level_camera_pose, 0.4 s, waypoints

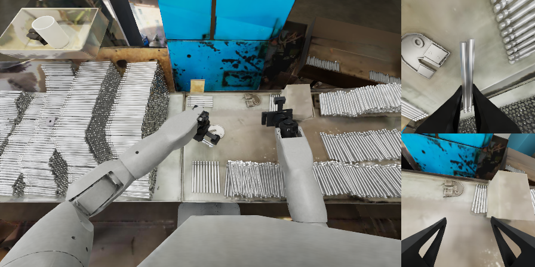R 365 720 432, 11 63 77, 98 -17 1, 89. L -12 775 320, -2 100 -3, -54 -3 -84, 20. Base. Head 0 66. Camera 840, -1 91 40, 100 1 0
R591680358511563577598483501089 L497694330498600497446497416020 B500500500 E500500

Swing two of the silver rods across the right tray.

L498697354499600498490498401014
